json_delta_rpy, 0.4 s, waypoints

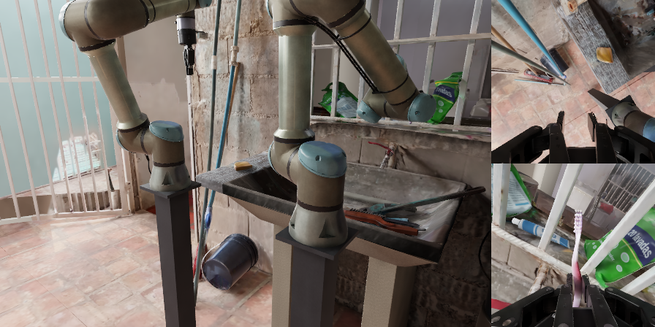R 578 -353 268, 87 -2 -49, 23 -87 43, 16. L 285 478 404, 0 -4 -100, -53 -85 4, 36. Camera -718 -634 415, 75 60 -28, 62 -78 0

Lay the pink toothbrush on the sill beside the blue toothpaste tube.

{"right": {"position": {"x": 95.0, "y": 29.3, "z": 2.0}, "rotation": {"roll": -17.7, "pitch": 18.4, "yaw": 3.7}, "grip": 0.00}, "left": {"position": {"x": -0.1, "y": -0.1, "z": -0.2}}}
